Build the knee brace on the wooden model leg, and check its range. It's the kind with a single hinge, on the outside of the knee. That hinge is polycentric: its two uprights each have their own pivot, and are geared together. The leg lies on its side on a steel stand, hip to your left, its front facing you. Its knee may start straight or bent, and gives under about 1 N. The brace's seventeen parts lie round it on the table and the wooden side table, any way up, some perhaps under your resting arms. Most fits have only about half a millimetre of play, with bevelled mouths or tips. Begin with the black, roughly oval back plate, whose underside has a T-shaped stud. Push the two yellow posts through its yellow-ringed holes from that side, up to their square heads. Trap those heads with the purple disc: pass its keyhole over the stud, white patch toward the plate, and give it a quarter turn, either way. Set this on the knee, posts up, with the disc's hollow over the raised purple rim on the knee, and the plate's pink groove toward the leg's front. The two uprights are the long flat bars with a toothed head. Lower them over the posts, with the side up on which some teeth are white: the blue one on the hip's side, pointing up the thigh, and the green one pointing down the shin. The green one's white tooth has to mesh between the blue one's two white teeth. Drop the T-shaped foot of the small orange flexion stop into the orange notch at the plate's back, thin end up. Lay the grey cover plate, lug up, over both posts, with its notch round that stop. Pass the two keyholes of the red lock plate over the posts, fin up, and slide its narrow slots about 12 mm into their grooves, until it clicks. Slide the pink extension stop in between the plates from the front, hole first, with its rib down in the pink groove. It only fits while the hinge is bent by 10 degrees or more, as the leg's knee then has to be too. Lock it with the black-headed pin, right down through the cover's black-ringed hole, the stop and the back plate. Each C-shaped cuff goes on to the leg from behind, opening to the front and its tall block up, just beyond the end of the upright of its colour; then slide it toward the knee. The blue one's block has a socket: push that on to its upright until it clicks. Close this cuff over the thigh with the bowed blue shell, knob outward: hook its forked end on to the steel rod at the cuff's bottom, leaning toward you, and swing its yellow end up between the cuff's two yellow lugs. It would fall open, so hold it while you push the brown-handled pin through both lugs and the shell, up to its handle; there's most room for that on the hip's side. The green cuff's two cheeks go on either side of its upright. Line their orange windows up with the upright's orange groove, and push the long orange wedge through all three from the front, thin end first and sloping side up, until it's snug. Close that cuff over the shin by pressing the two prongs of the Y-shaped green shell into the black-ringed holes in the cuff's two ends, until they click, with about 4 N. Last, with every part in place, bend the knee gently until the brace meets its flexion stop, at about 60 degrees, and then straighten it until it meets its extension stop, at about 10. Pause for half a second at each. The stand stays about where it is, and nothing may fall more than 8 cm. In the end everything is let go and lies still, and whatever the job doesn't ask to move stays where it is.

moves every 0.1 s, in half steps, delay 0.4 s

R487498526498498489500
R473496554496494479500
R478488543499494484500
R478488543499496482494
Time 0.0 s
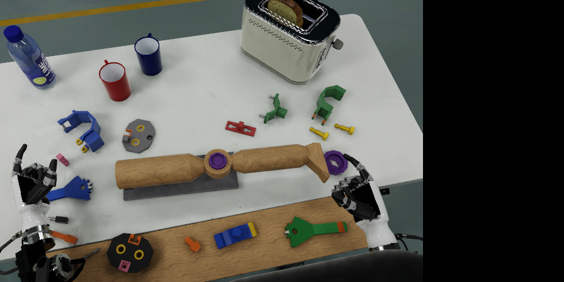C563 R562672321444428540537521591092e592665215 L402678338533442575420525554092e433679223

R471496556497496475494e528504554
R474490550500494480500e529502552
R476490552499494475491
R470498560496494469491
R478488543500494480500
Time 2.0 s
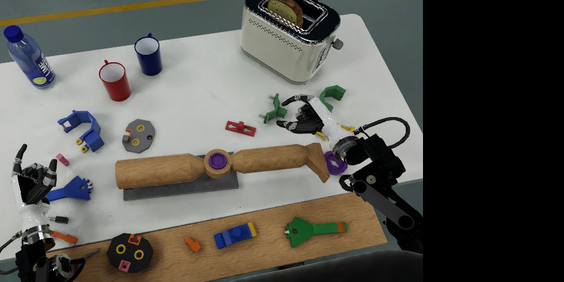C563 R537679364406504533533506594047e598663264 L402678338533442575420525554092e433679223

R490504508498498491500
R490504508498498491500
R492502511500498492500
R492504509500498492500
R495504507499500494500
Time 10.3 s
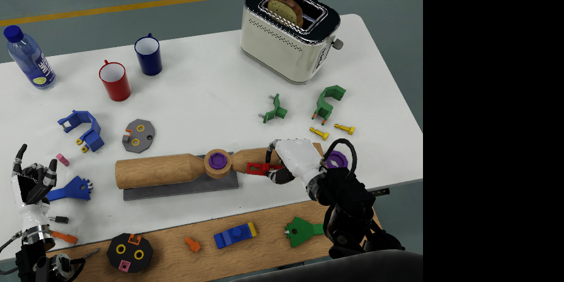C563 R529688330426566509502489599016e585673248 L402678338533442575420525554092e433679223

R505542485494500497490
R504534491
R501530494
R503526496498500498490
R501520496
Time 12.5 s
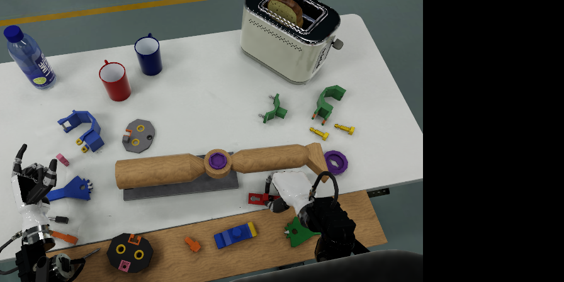C563 R531711324429570505503496600016e590672241 L402678338533442575420525554092e433679223

R498508498e511496504
Re511496506
R504502501
R504502501
hold
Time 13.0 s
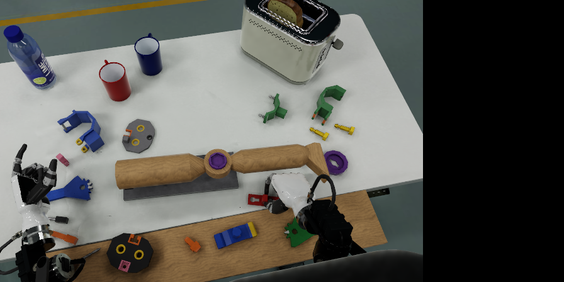C563 R530713323429570506503495600016e590672240 L402678338533442575420525554092e433679223

hold
R502502498500500500520
R502502498500500500520
R500502498500500500512
hold
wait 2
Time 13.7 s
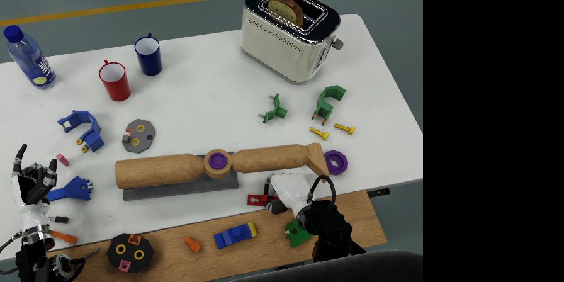C563 R531714323429570506503495600025e592671241 L402678338533442575420525554092e433679223

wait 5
R511466496502498500500
R522434492504496499500
R535424476515490499500
R540428459525482499500
R546444460525480497494e576444443
R545456468523478494494e572434453
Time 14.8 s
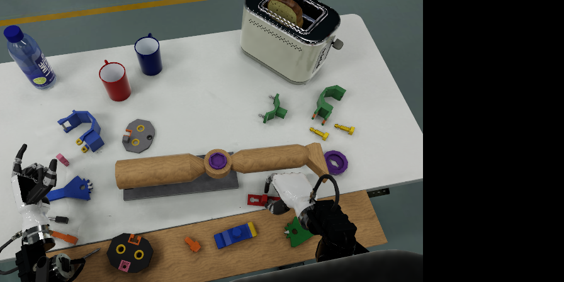C563 R532707323429570506502493600027e595669239 L402678338533442575420525554092e433679223

R539464479525478497491
R537470489525478497492
R535480500523478494491e557432503
R535486511525478495494e550438518
R534492527527478495500
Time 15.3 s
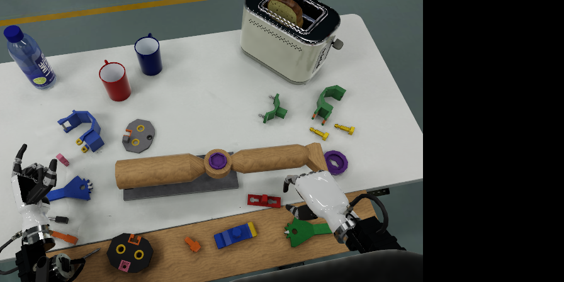C563 R540689316426567510484468593021e610657231 L402678338533442575420525554092e433679223

R531498539525480495500
R528500556527480497500
R526502566529480497500e501508557
R518516568523484498500e490520561
R510522563519488497500
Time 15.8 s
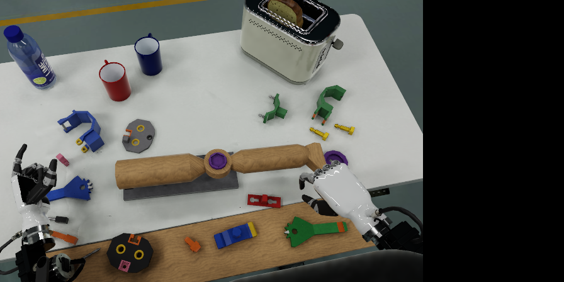C563 R547685320425565511465447578011e620647233 L402678338533442575420525554092e433679223

R500520553516492501500
R499512536510494502500
R494514519
R492518509
R491520504
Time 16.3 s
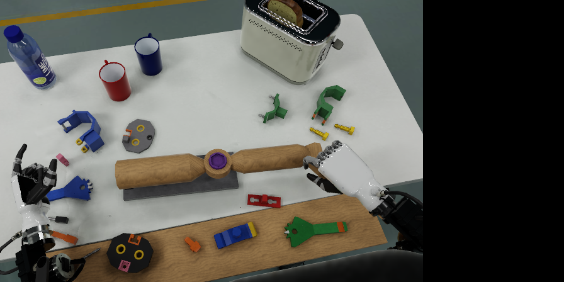C563 R551690334424564512454435560011e618651243 L402678338533442575420525554092e433679223

R495516505
R495512503
R495510503
R497510504
R497510504
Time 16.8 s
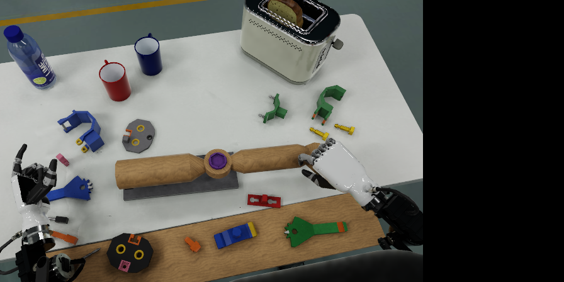C563 R549695336424563512454433559011e614655247 L402678338533442575420525554092e433679223

R495512503
R498506502
hold
hold
hold
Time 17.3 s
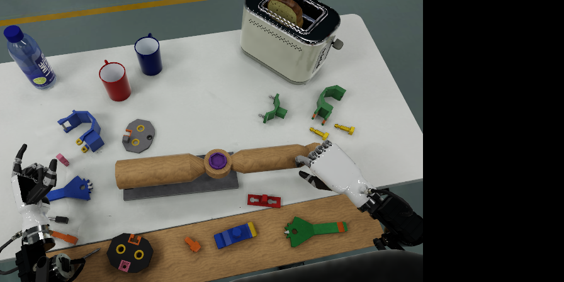C563 R548698337424563512454433559011e612657248 L402678338533442575420525554092e433679223

hold
R501500518
R502500535
R500498545
R497498546
R493498548
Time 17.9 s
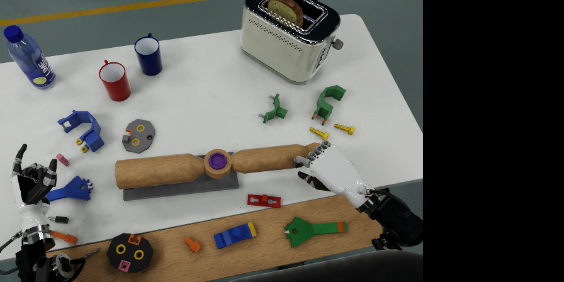C563 R548698338424563512454433558011e611657249 L402678338533442575420525554092e433679223

R491496547
R489496547
R487496546
R490496529
R492496523e495490528
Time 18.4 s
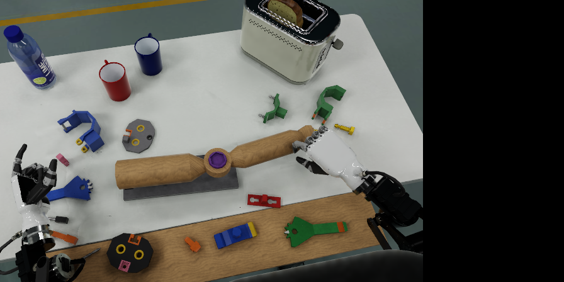C563 R548698349424564512454434559011e607659257 L402678338533442575420525554092e433679223

R491500525e494490529
R498492532
R494496521
R491498515
R491498513
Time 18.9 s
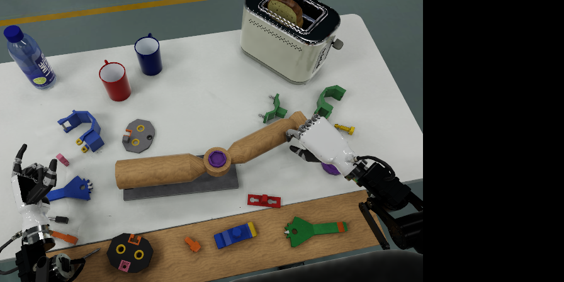C563 R546698357424564512454434559011e604659265 L402678338533442575420525554092e433679223

R493500513
R494500511
R494500511
R494500511
R495500507e500490512
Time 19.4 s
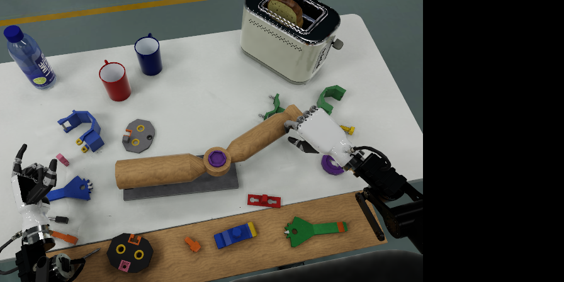C563 R544698361424563512454433558011e601658269 L402678338533442575420525554092e433679223

R497498504e504490509
R507494507
R505498505
hold
hold
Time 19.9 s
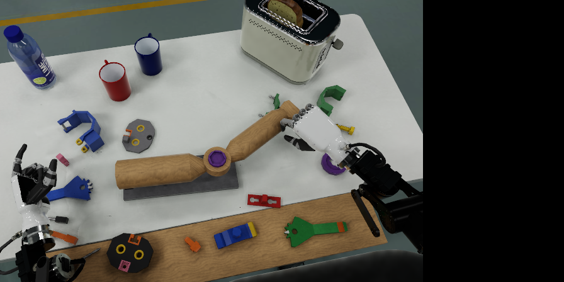C563 R543698362423563511454433558010e600657271 L402678338533442575420525554092e433679223

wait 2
R510472500 L507502493498506510500
R519442497 L515506485496512520500
R521450496 L511506484495510515500
R520454490496502509500 L514508482495512517500
R519444485490504520500 L521508477493516525500e459484472
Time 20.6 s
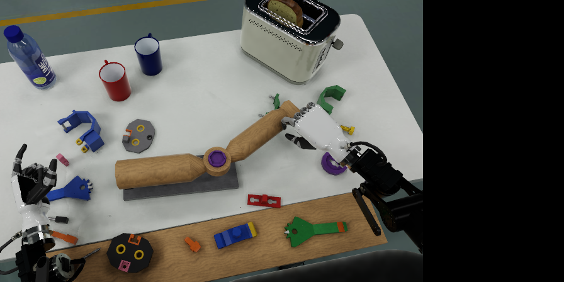C563 R543696363423563512454433559010e602656271 L403678338536443574420523556092e432679222

R515460487493502515500 L512508482494512519500e463486479
R513464484492500519500 L516510481494514521500
R512452480489502528500 L525512476493518527500
R514448478486504530500 L524514470492520531500
R514450478486502532500 L524514470492522531500
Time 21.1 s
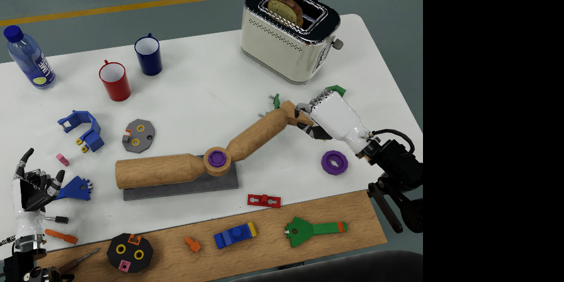C563 R548681361417555512463431562010e609652267 L407680333553455572424512564092e425676216

R514448478486502532500 L524514472492520531500
R512448478486502530500 L526512472492520531500
R514450478486504530500 L526512470492522531500
R514450480486504530500 L524512470492520531500
R512450478486502532500 L524512472490520531500
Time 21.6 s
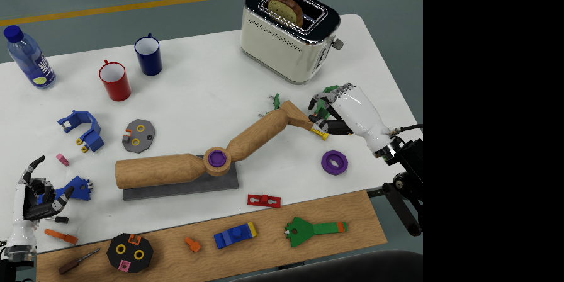C563 R552665357405528510487430571010e614651261 L414683327575477562435497576092e417671211

R512448478488502532500 L526512472490520529500
R512450480488504530500 L526512470492520529500
R510450480486504532500 L526514470492522531500
R510448480486502532500 L526512470492522531500
R510448480486502530500 L526512472492520531500
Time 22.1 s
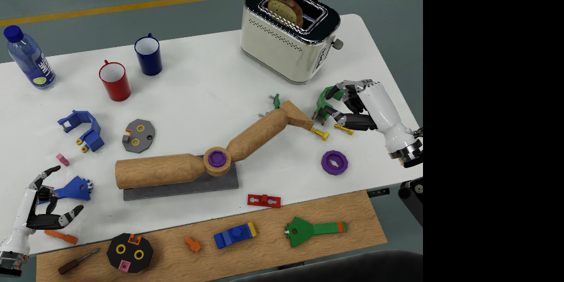C563 R556649353401499512511438578010e617650254 L422686320588504548453487587092e409665206

R510448480486502530500 L526514470490520531500
R510448478486502532500e497508471 L526512470490522529500
R508450479488502530500e495510473 L528512471492522529500
R506456479488502530500 L528512473492520531500
R504474489493502517500 L528512471492520531500
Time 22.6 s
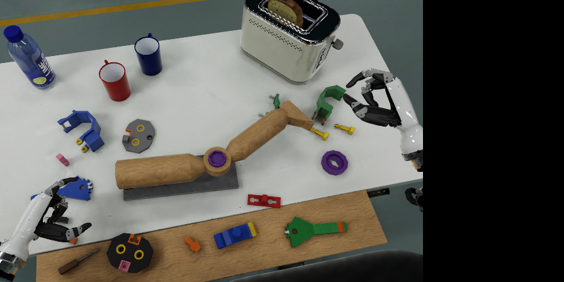C563 R560633349406470518531455584010e618649247 L429690312590533529475483595092e403657204

R497498493 L526510470492522531500
L526512470490522529500
L528510473492522529500
L528510473494522531500
L528508473492522531500
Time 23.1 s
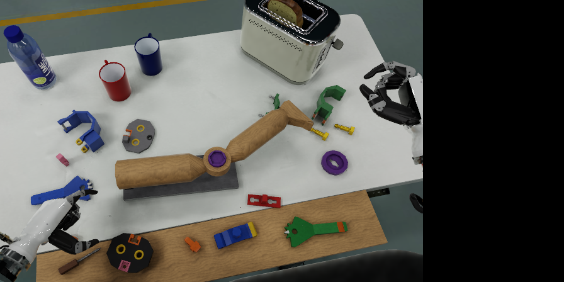C563 R561624346414455523540468586010e618650243 L436693306582556511496486599092e398650204

L526508472492520529500
L523508476495518528500
L515506485497512518500
L510508492498508510500
L505516493499506508500
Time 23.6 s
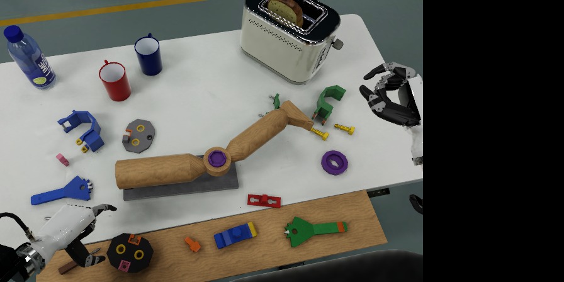C563 R561624346414455523540468586010e618650243 L443697297561579490520497598092e394643206

L507514495499504506500
L509512496
L507510497499502504500
L507510497499504504500
L507510497
